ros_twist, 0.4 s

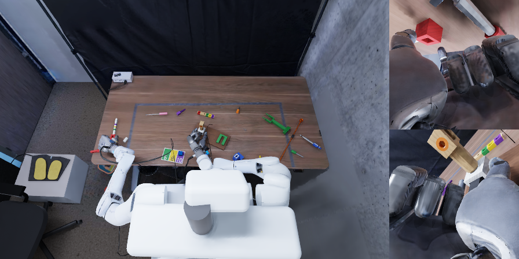R 526 27 47, 89 -45 0, -45 -89 0, 55, tips -58 -133 241, -54 -198 241, -25 -147 137, -3 -149 133, 15 -155 126. L 499 612 30, 50 4 -86, -5 100 2, 43, tips -75 141 228, -76 194 229, -35 153 129, -16 156 127, 5 164 120. Camera -160 41 1321, 48 2 -88, -1 -100 -2

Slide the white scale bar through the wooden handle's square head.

right_twist: {linear: {x: 0.009, y: -0.005, z: -0.023}, angular: {x: 0.00, y: 0.00, z: 0.00}}
right_gripper: {position: 0.057}
right_thumb: {thumb_x: 0.000, thumb_y: 0.000, thumb_z: 0.000}
right_index: {index_x: 0.000, index_y: 0.000, index_z: 0.000}
right_middle: {middle_x: 0.000, middle_y: 0.000, middle_z: 0.000}
right_ring: {ring_x: 0.000, ring_y: 0.000, ring_z: 0.000}
right_little: {little_x: 0.000, little_y: 0.000, little_z: 0.000}
left_twist: {linear: {x: 0.008, y: 0.000, z: -0.030}, angular: {x: -0.01, y: 0.00, z: 0.00}}
left_gripper: {position: 0.042}
left_thumb: {thumb_x: 0.000, thumb_y: 0.000, thumb_z: 0.000}
left_index: {index_x: 0.000, index_y: 0.000, index_z: 0.000}
left_middle: {middle_x: 0.000, middle_y: 0.000, middle_z: 0.000}
left_ring: {ring_x: 0.000, ring_y: 0.000, ring_z: 0.000}
left_little: {little_x: 0.000, little_y: 0.000, little_z: 0.000}
